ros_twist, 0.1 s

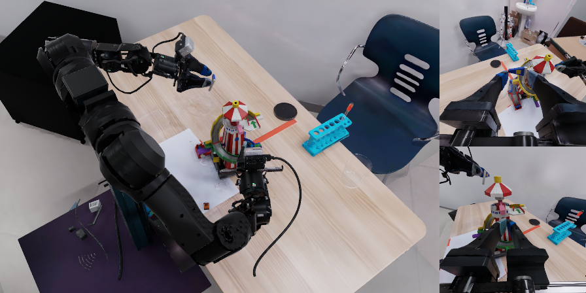R 317 -107 220, 50 87 0, 87 -50 -1, 0. L 328 86 295, 77 -54 -34, -54 -84 11, 35. Camera -98 -572 1094, 33 47 -82, 83 -56 1

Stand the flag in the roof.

right_twist: {linear: {x: 0.000, y: 0.000, z: 0.000}, angular: {x: 0.00, y: 0.00, z: 0.00}}
right_gripper: {position: 0.000}
left_twist: {linear: {x: 0.020, y: -0.119, z: 0.086}, angular: {x: -0.25, y: -0.54, z: -0.30}}
left_gripper: {position: 0.000}
